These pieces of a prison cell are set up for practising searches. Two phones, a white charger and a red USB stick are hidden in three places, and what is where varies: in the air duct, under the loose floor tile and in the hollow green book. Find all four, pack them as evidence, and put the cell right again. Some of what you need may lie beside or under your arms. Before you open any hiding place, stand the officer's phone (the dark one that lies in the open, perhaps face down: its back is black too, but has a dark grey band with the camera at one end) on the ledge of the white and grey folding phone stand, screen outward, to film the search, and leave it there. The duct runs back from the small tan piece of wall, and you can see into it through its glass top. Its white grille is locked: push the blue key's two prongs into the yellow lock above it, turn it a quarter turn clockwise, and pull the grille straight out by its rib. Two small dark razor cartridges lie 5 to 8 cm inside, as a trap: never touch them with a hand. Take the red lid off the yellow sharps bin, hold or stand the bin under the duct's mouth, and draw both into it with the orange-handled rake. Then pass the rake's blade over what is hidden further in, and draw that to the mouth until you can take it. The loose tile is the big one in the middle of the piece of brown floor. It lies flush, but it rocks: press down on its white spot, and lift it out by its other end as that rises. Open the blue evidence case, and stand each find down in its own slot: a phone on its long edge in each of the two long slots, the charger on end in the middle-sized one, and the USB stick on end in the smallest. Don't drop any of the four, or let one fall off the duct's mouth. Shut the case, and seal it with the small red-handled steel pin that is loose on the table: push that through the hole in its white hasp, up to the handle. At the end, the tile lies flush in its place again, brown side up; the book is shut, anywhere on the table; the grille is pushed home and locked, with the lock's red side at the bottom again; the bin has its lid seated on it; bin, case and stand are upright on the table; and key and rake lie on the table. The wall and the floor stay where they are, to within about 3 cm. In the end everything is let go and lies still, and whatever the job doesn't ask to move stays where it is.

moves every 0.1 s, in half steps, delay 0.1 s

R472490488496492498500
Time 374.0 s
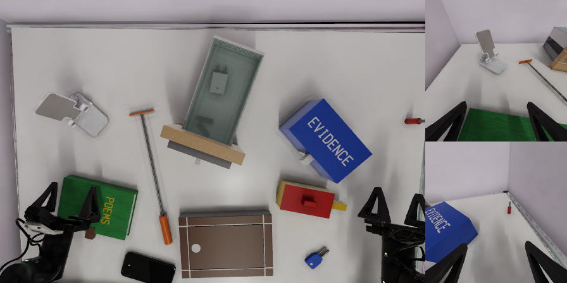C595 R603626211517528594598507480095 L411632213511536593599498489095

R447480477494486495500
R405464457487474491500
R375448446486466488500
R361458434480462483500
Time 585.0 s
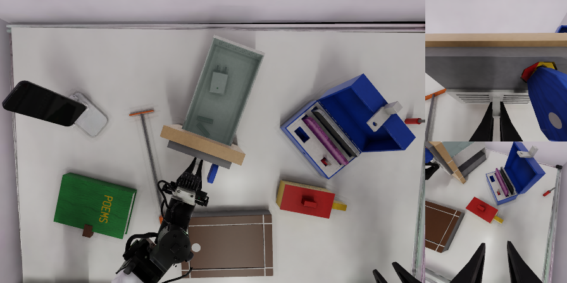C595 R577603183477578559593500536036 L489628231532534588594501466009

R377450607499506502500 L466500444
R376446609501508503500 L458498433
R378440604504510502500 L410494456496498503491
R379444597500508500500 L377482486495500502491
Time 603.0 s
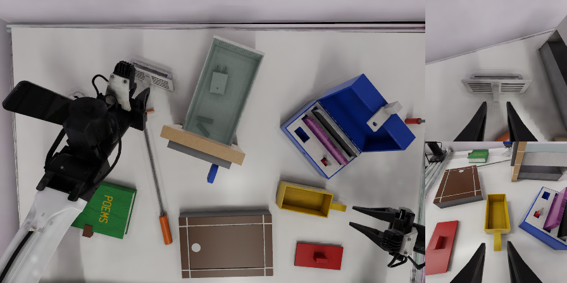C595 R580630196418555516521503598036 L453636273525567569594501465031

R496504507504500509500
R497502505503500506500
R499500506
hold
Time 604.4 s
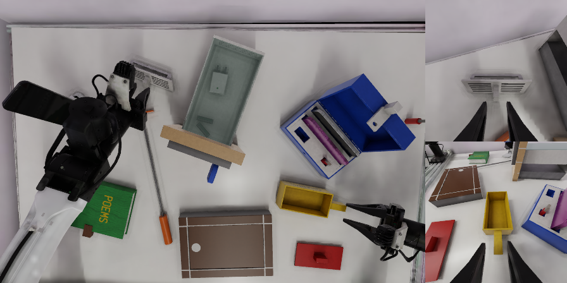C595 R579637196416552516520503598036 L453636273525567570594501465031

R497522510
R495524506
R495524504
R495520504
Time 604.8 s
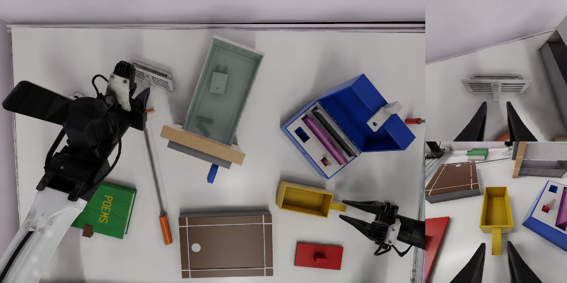C595 R579640197416552517521501598036 L453636273525567570594501465031

R495518506
R493518505
R492516503
R492510503
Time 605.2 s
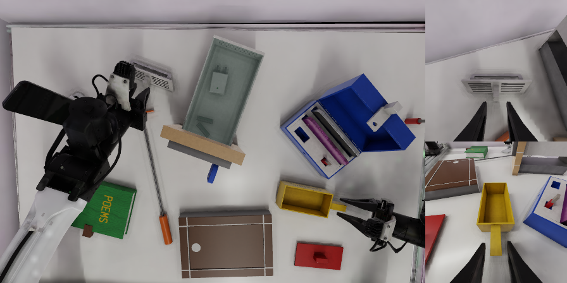C595 R580643197416552518521501598036 L453636273525567570594501465031

R492504503
R492500503
R493500501
R491500500
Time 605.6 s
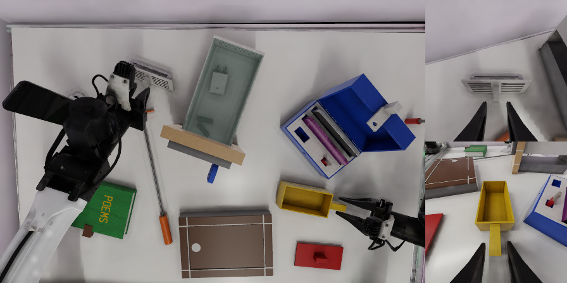C595 R580644197416552518522500598036 L453636273525567570594501465031

R493500501
R496500500
hold
hold
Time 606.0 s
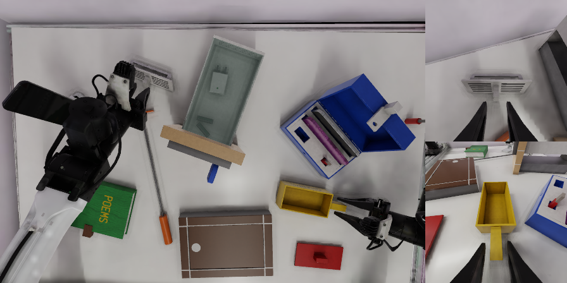C595 R578644197416552517521501598036 L453636273525567570594501465031

hold
R502500501500502500471
R502500501500502500471
R502500501500500500482
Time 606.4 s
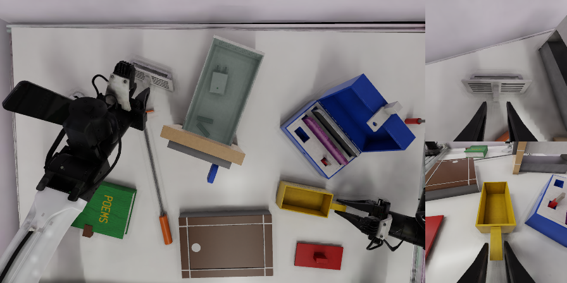C595 R578644197416552517521502598016 L453636273525567570594501465031

R502500501500500500492
R500500500500500500492
R502500501500500500492
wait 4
R485480503500502500490 L496494469500496500500
R468460506 L493488440498492499500
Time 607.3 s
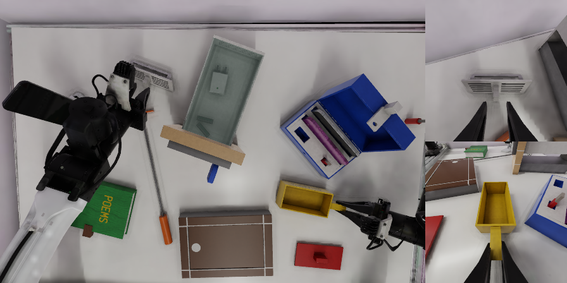C595 R578644197416552517521502598016 L453637273525567569594501465031

R418448514500510500490 L487480392496488500500
R374438522503514499490 L489456370499482497500
R344438536508518502490 L501442356504478497500
R338442556512524504490 L506444354505476496500
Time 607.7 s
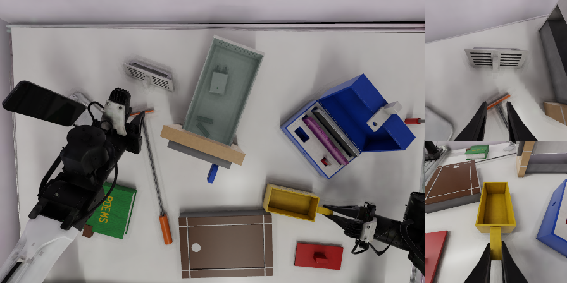C595 R562640195418555514521506597016 L450635252520572566595501470031

R341452568512532506490 L506460354502472496500
R341460568511534508490 L501480352497468496500
R340466570513536509490 L499494346492464498500
R337476571511534510490 L499500342489462499500
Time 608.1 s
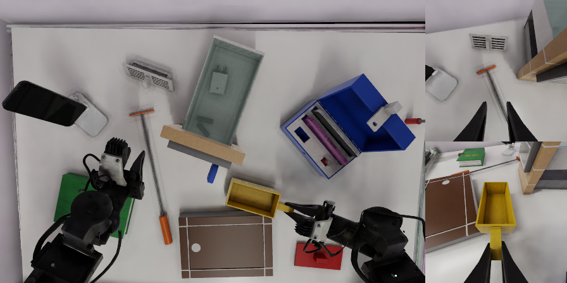C595 R538640198420557520529506596016 L453627229516571568598499478031

R340480579514536512490 L499504337487460500500
R344480583517536511490 L495512333485458503500
R372490582517536511490 L495524333481454506500
R395496581514534507490 L492534333479452510500
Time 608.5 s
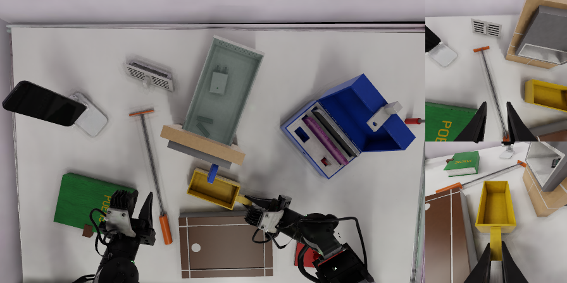C595 R513643203422556527536505593016 L459622205511573568599495490031

R448494588512528506490 L493544352478452511500
R488490593511524506490 L490550368479450514500
R512490581509518505490 L486554409485454515500
R519492571508514502490 L487560446491460513500
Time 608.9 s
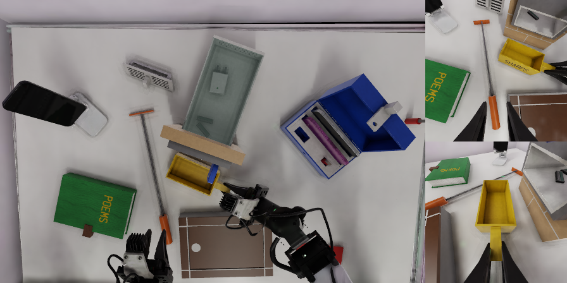C595 R505644211422553534542504591016 L465624185503579562600493505031

R519490555506512501490 L476568476493470517500
R515490541506510501490 L468568492495478518500
R509492530506508501490 L470546498499486515500
R507492526506508501490 L474534498500490513500
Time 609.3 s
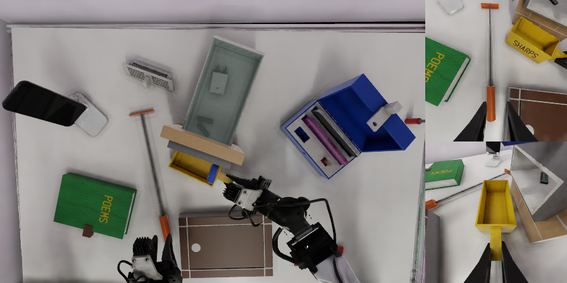C595 R507644215423553535544504590016 L466630182496581559599494515031

R507490526506508501490 L474530498500492513500
R507490526506508501490 L474530498501494516500
R508492524506508501490 L474530498501494516500
R507492522506506501490 L474530498501494516500
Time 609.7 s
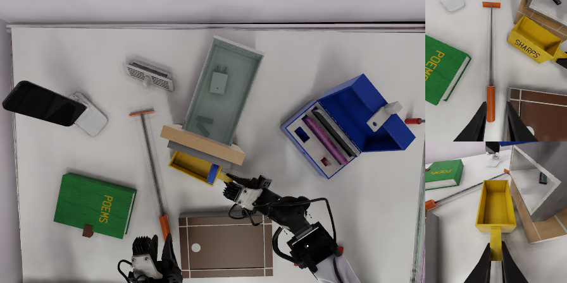C595 R507644216423553536544504590016 L465630182495580559599494516031

R503492515506504501490 L477528497499496515500
R501492512 L480520494499498511500
R499492506 L485512494498500508500
R496492503 L491504495
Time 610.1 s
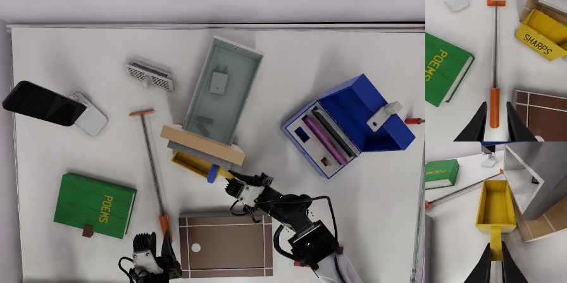C595 R508644218424553538547502588016 L463634182490580559598499518031

R496492503 L496500498
R496492500
R496492500
R496492500
R496492500
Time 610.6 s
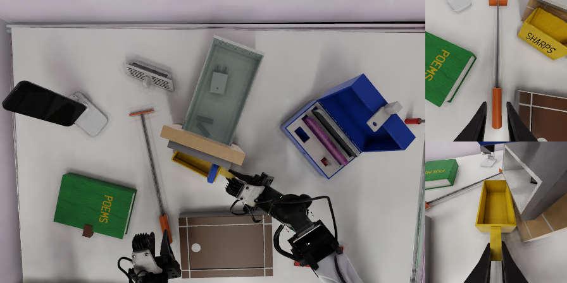C595 R508644218424553539547502588016 L463634182489580559598500518031

R496492500
R496492500
R496492500
R496492500
R496492500 L502520505
R497492501 L503538508
R497494501 L499552511
R497494501 L500546509
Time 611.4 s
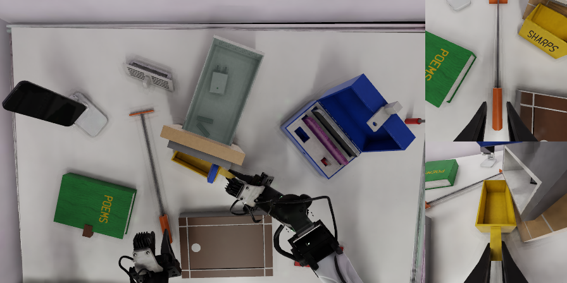C595 R508644218424552539547502588016 L462637182488580559598502518031

R498494499 L502538510
R498496499 L506528514
L504528513
L502530513
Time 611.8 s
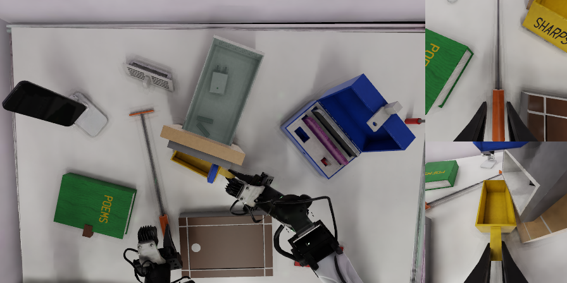C595 R508643218424552539547502588016 L462642183488580559598502517031

L501526512
L502524510
L502524510
L501524507
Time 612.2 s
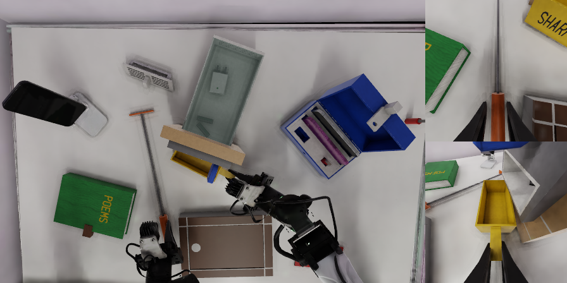C595 R508643218424552539547502588016 L462645184488580559598502517031

L501520507
L500514504
L502508505
L500506504
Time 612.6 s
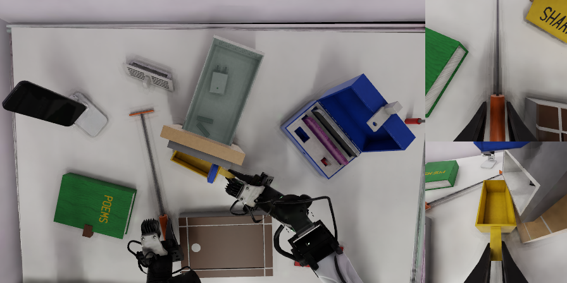C595 R508643218424552539547502588016 L462646184488580559598502517031

L498508504
L499508502
L499508502
L502506501
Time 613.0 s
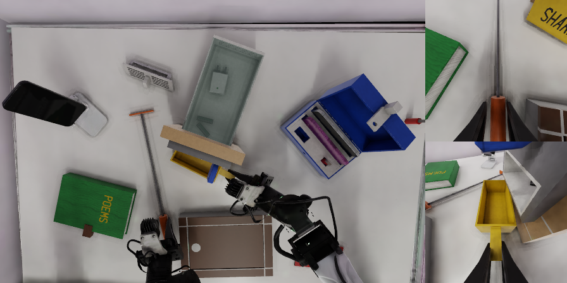C595 R508643218424552539546502589016 L462647185488580559598501518031

L503504499
hold
hold
hold
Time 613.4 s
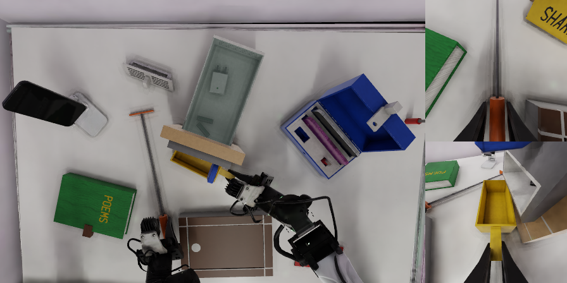C595 R508643218424552539546502589016 L462647185490580559599500517031

hold
hold
L500500500501500503478
L500500500501500503478
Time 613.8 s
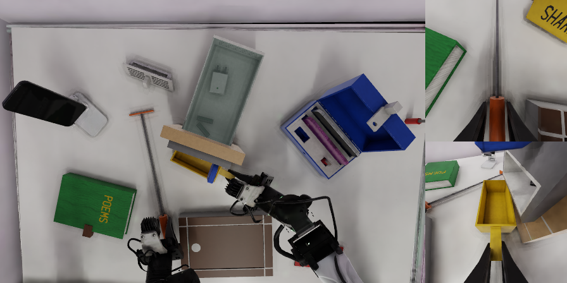C595 R508643218424552539546502589016 L462647185490580559599500517024

L500500500501500503486
L500500500499500502490
L498500499499500502490
L500500500499500502490
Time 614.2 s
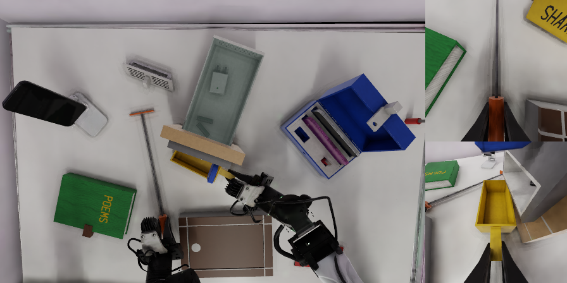C595 R508643218424552539546502589016 L462647185490580559599500517020

L500500500
hold
hold
hold
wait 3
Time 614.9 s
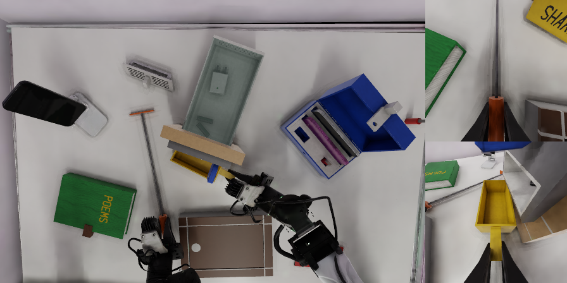C595 R508643218424552539546502589016 L462647185489580559599501517021

L500474500
L500448500
L493420483500504500490
L484396467502508496490
L469384430504516493490
L460388398506526492490
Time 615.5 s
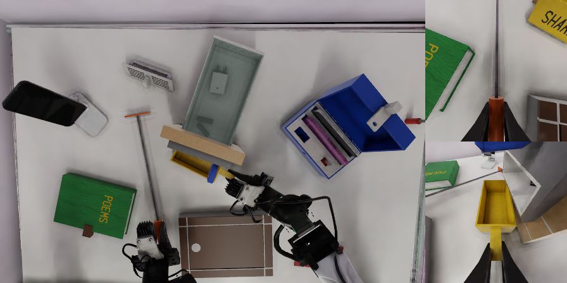C595 R508643218424552539546502589016 L460638182489581558599502516021

L453414365502540496490
L452436353501546503490
L468458371501552503490
L486474389501554503490
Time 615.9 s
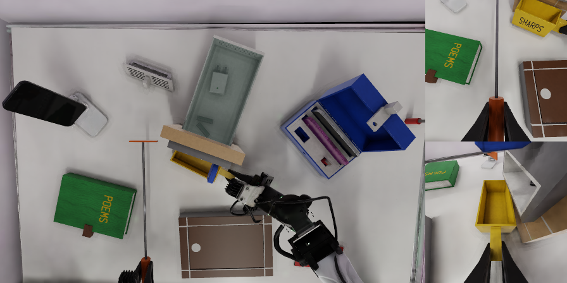C595 R508643218424552539546502589016 L456626161505580560600500491021

L509502439501548503490
L533522479501542503490
L542522519503528499490
L549512544503520495490
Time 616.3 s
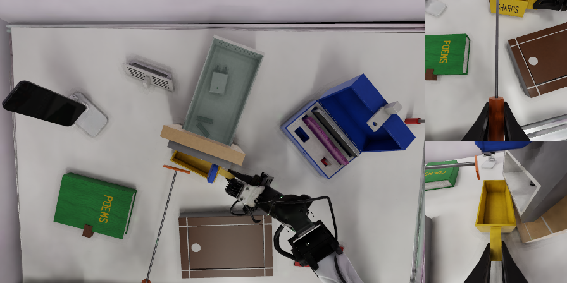C595 R508643218424552539546502589016 L457628153514581557595505469021

L542500549504512488490
L539490543505508487490
L536484526504508484490
L533482515503506486490
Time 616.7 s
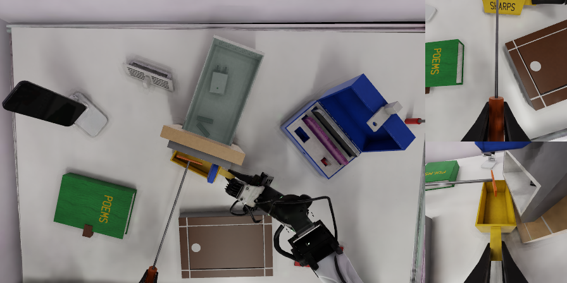C595 R508643218424552539546502589016 L459630159514581556594507466021

L528482510503504486490
L525480508503502486490
L525478508504500484490
L525478508504500484490
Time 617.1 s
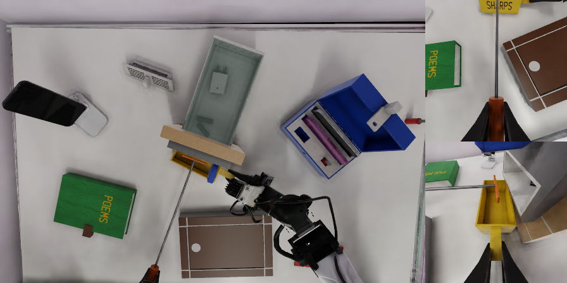C595 R508643218424552539546502589016 L460630159515582555593507465021

L522478509506500485490
L517480507504500488490
L512484504503500490490
L507486504503500495490
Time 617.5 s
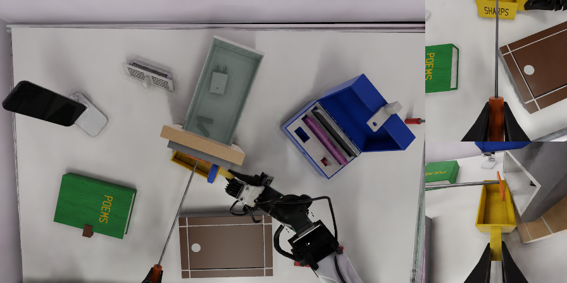C595 R508643218424552539546502589016 L462629160519580557594503465021

L502490501
hold
hold
L496502500
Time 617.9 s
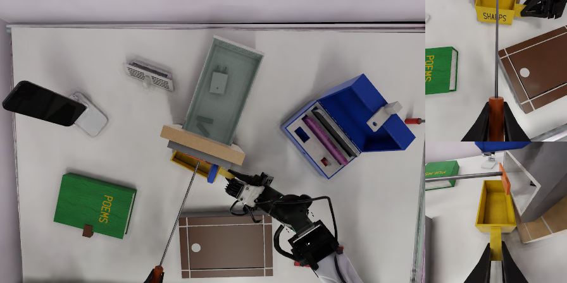C595 R508643218424552539546502589016 L463627161521579557593501464021

L496502500
L496504500
L496502498
L496502498
L496502500
L496502500
L496502500
L499502511
L502502522500498500490
L507502531
L513502536
L521502542
L522504550500504496490
